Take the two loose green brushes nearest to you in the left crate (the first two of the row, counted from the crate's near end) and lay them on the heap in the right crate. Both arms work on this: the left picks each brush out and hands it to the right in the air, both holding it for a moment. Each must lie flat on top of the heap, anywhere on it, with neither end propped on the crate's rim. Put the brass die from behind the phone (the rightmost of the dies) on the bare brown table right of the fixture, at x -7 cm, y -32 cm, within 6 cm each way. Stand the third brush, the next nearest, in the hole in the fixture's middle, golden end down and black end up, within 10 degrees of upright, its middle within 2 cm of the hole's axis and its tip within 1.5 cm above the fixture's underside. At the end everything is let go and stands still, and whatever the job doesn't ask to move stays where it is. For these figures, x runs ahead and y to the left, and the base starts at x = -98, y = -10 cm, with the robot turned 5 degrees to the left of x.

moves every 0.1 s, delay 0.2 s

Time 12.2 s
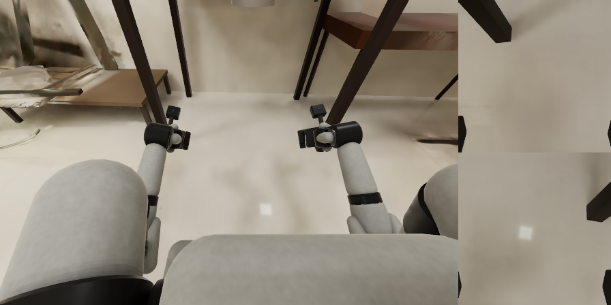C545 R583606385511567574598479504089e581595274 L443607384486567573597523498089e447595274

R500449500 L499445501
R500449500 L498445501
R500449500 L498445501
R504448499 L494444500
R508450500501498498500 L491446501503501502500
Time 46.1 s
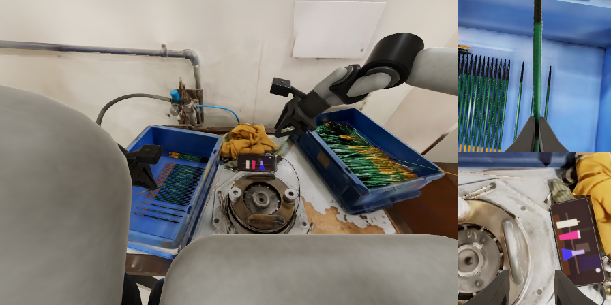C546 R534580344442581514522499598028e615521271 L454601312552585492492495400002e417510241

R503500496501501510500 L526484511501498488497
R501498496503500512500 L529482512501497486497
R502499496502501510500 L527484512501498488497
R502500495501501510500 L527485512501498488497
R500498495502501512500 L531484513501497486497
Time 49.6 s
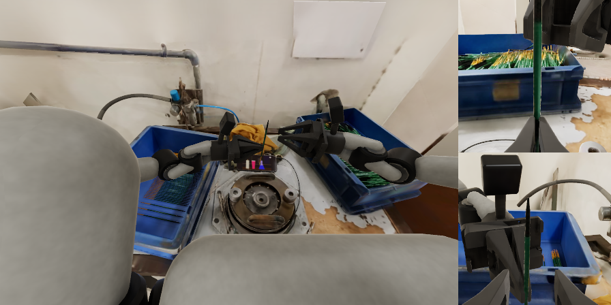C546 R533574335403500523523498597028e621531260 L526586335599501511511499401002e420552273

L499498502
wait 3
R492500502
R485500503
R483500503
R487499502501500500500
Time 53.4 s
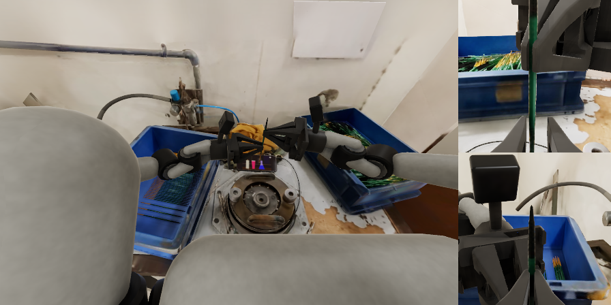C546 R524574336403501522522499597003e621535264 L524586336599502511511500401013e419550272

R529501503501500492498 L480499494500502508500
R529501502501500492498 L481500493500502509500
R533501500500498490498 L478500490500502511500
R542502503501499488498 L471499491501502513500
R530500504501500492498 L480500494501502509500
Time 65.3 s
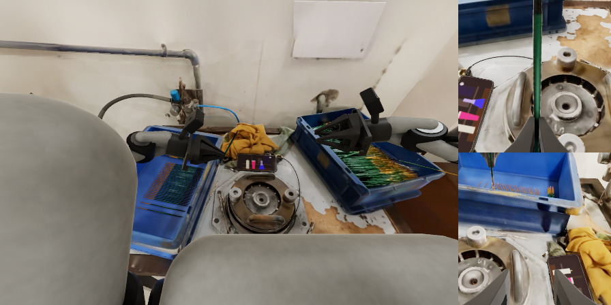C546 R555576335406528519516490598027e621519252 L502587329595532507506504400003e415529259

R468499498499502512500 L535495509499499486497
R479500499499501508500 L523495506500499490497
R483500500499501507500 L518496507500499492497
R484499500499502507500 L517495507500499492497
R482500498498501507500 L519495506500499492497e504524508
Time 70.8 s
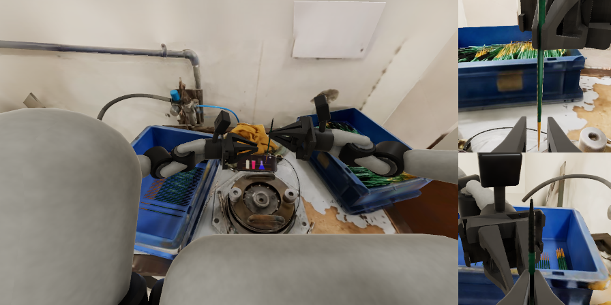C546 R531575336402509520520496598002e621531262 L519586335599510511511502401013e417547269

R532503503500498491498 L476500490500502511500
R541502506501499488498 L469499491501502513500
R529501504500500492498 L479499494500502509500
R527501503500500493498 L481501493500502509500
R533503503500499491498 L477500490500503510500
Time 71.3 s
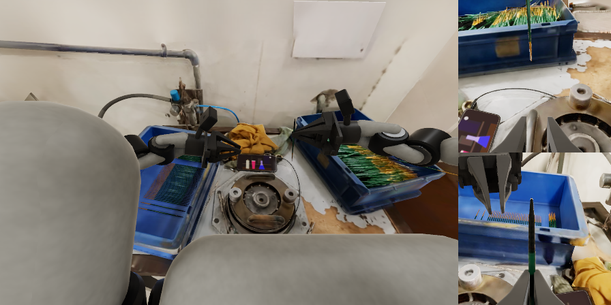C546 R546576338404523518517492598002e621524257 L507586332596526509508504400013e414534262

R541503505501500488498 L470500490501502513500
R528502503501500492498 L479500493501501509500
R526502502500499492498 L481500492500502509500
R533503502500498490498 L476501490500503511500
R541502504501499488498 L470500491501502513500
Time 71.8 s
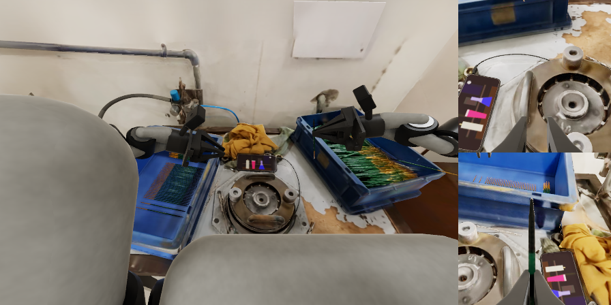C546 R561577340409537516512488599002e621519254 L496586328590542506504505400013e414524255

R528502502501499492498 L480500494500501509500
R526502501500499492498 L482502493500502508500
R532503502500498490498 L478504490500503511500
R540502504501499488498 L472505491500502513500
R528501502501500492498 L482502494500502508500
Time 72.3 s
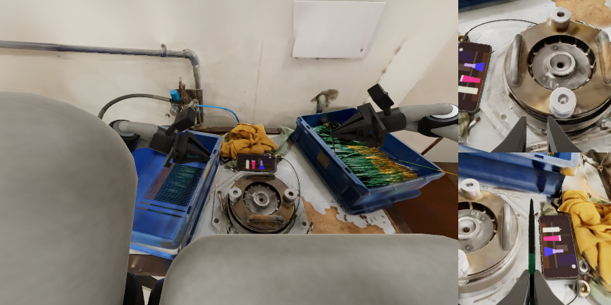C546 R574579341415550514507485599002e620518253 L486587325583556504500507400013e415518251

R526503501500499492498 L482504494500502509500
R532505502500497489498 L476507492501502512500
R539505504501498488498 L472507492501502513500
R534511503501497486498 L470510491500503515500
R531516503501497484498 L468514490500503517500
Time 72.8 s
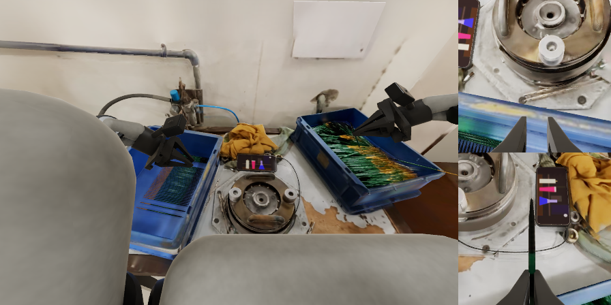C546 R592580343426565514503482598002e620517253 L475591322571570503496507400013e416513246

R520514501500498489498 L477510492500502512500
R518515501500498489498 L477509493500502512500
R520519503500497486498 L471514491500503515500
R516515503500498489498 L476510492500502512500
R513517504500499489498 L477512491500502512500
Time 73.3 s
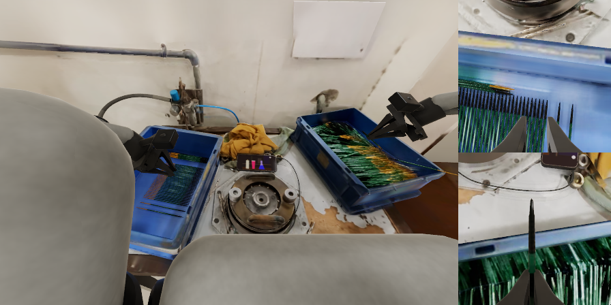C546 R604587345444582512492480598002e621518255 L461598319551586501490507401013e417510242

R516521504501498485498 L473516489500503515500
R511517504501498489498 L477513492500501512500
R509518503501498489498 L480516492500501512500
R512523504501497486498 L478523491500502515500
R508519502500498490498 L484518493500501511500
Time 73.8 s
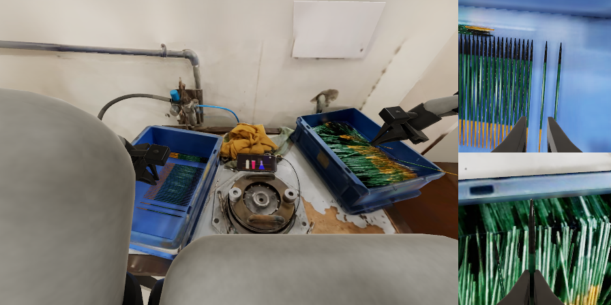C546 R613596347466593512483481597002e621520257 L448606315528596500485504401013e417510241

R506521502500498491498 L491522495500501509500
R509525503501498488498 L492530497501502511500
R508527502501498489498 L496533495499503510500
R504527501500498491498 L501533496499503508500
R503527499499498493498 L502532499500502507500
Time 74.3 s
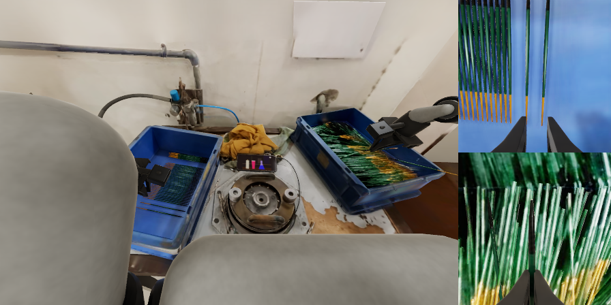C546 R618604349484598514477482596002e621522259 L442618313509600499482501402013e416513244

R501525499499498494498 L504532497500501505500
R499517498500499497498 L504519498
R498513498 L501514499
R500511498499500499498 L497515501
R500513497 L498517499500500501500
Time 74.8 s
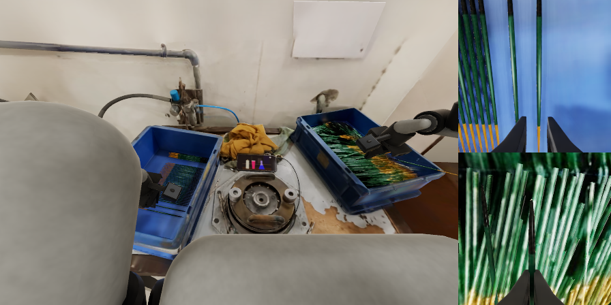C546 R619613350493599515473484595002e622526261 L443630314502600500480500402013e414522251

R499512497499500499498e503508499 L500514498
R500511497e503507499 L499511499
R500511494 L498509499500500501500
R502507495 L498506499
R502508497499500498498 L499503499
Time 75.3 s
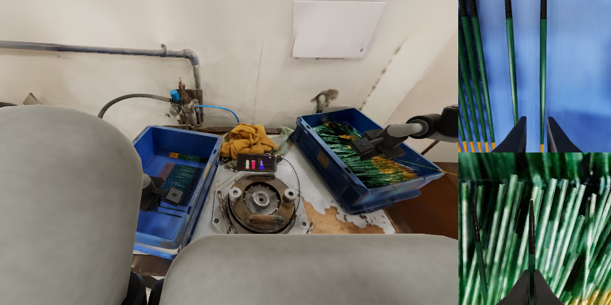C546 R618616350493599515472484595002e622529261 L443635313501600500480500402013e413525253

R502510497 L498501499
R500512496 L498501499
R498511496 L498501499
R499508497499501500518
R500506498500501500518
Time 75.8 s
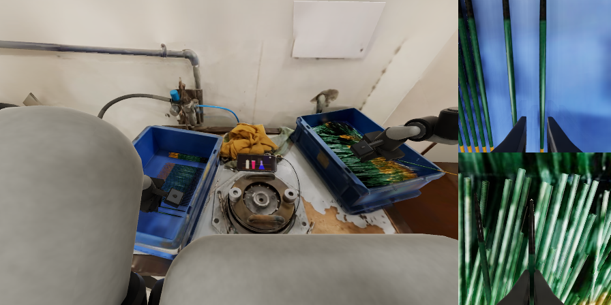C546 R619618350496599514472485595002e622529262 L443636313501600500479500402013e413526253

R500505498500500500514
R500505497
R499505496
R499504496
R500503497
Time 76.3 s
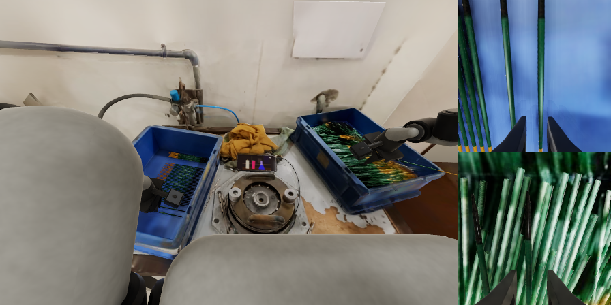C546 R619619350496599515472485595019e622530262 L443636313501600500480500402013e413526253

hold
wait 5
R500485500
R499470501
R499458502
R501468503
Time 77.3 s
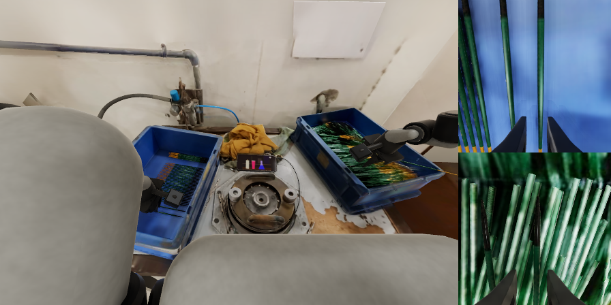C546 R619617348496599513472486595019e622528261 L443636313501600500480500402013e413526253

R491474507500496500500
R480475510499493500500
R473471514500491500500
R468477519501489501500
R466488519500488501500
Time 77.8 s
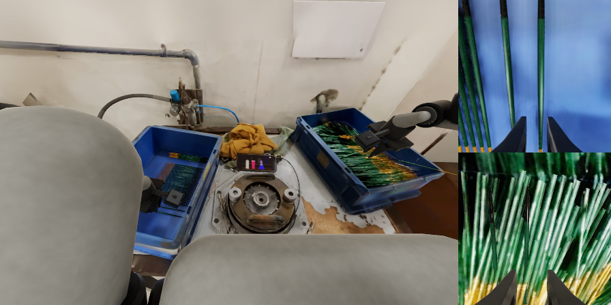C546 R615604351497599512466488593019e621525261 L443636313501600500480500402013e413526253

R463496519500488500500
R476497513500492500500
R477494513500492500527
R473493516500490499528
R465494520500488500516
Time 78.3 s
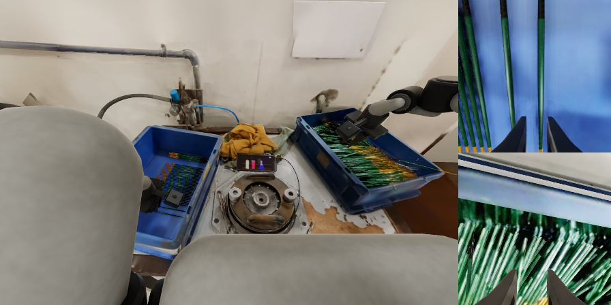C546 R600603357494599510451488586030e620530267 L443636313501600500480500402013e413526253

R475495514500492500500
R478494514501493500500
R475493516501490499500
R465493520500488500500
R475494513500492500500
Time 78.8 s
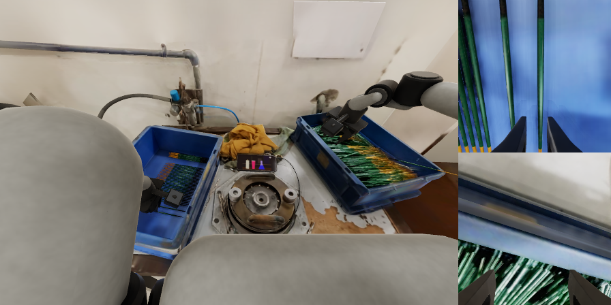C546 R586603365493599508436489576045e617537276 L443636313501600500479500402013e413526253

R477494514501492500500
R475493516500490499500
R464493520500488500500
R473493514501492500500
R477499513501493500500
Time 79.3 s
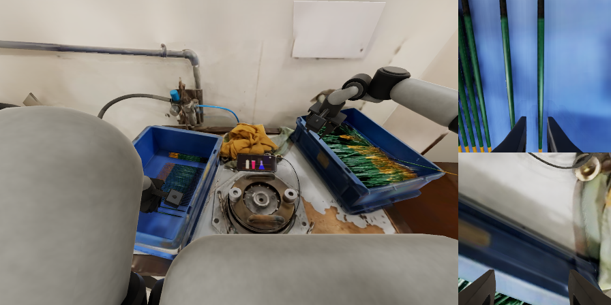C546 R572603371492599506425490565045e610543286 L443636313501600500480500402013e413526253

R477505515500492499500e479500521
R469509516500490500500e473501525
R473515513501492500500
R483524509501496500500
R491529506
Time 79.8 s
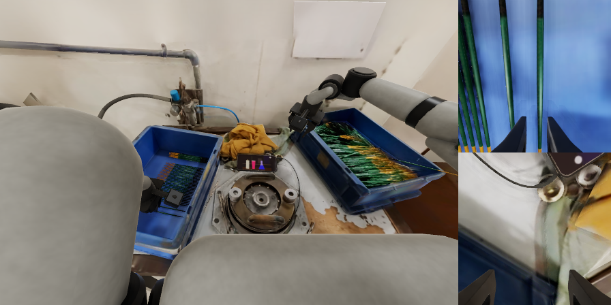C546 R562609378493600506417491555045e601547294 L443636313501600500480500402013e413526253

R494523501
R494517500
R496514503
R496514502e493502504
R497513501e494502503
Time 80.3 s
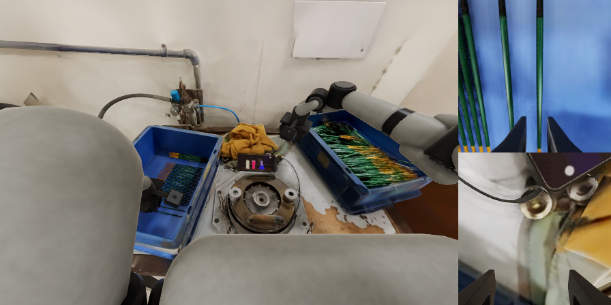C546 R560619378494600506417492555045e597552296 L443636313501600500480500402013e413526253

R498509501
R496505502
R497504502
R498505501
R499505501
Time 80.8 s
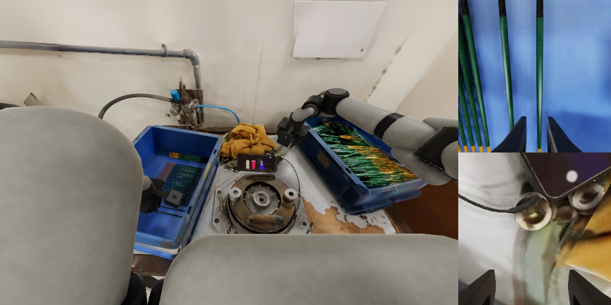C546 R559625378493600505417492555045e595554297 L443636313501600500480500402013e413526253

R498504502
R498502502
R498499502
R498497502
R499497502
